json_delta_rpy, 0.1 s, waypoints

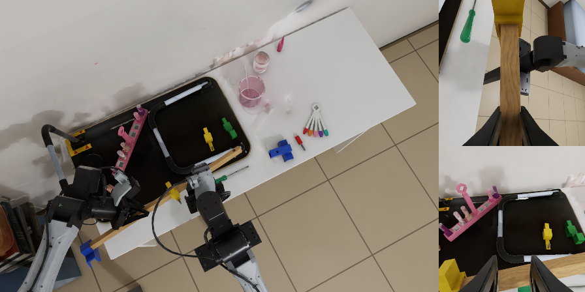R 206 -248 265, 87 -1 -50, -5 -100 -6, 30. L 193 -77 210, -38 -70 -60, -79 -9 61, 16. Camera 15 -224 1249, 23 -12 -97, -45 -89 0

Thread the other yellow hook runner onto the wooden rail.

{"right": {"position": {"x": 45.0, "y": -23.9, "z": 4.8}, "rotation": {"roll": -3.5, "pitch": 7.7, "yaw": 1.6}}, "left": {"position": {"x": -0.5, "y": 0.4, "z": -0.2}, "rotation": {"roll": 0.2, "pitch": 0.1, "yaw": 0.1}, "grip": 0.00}}
